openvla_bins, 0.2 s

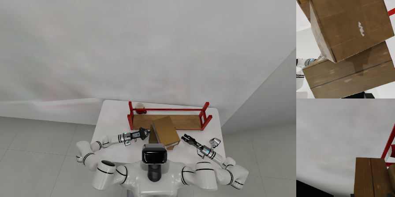R 255 270 1101, -83 -52 20, -6 45 89, 62. L 13 234 1096, 97 -22 -2, -21 -95 21, 0. Camera 1331, -1 -55 -83

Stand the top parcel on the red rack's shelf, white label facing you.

122 119 137 135 129 129 255 130 138 132 108 140 116 0
